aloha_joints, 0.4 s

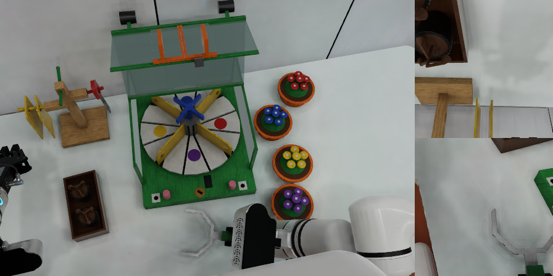R joints 29 95 -158 -110 18 52 16, 237 -38 49, 28 41 -87, 94 -30 16, 18. L joints -19 -73 153 94 26 -41 69, 452 332 116, 81 3 -58, -3 100 0, 12. Camera 103 35 782, 42 -8 -90, -19 -98 0
[-0.327, -1.267, 2.665, 1.644, 0.446, -0.717, 1.211, 0.19, 0.502, 1.655, -2.764, -1.922, 0.321, 0.910, 0.277, 0.29]

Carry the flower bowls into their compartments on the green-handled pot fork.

[-0.327, -1.267, 2.665, 1.644, 0.446, -0.717, 1.211, 0.19, 0.204, 1.542, -2.749, -2.102, 0.092, 0.897, 0.352, 0.00]
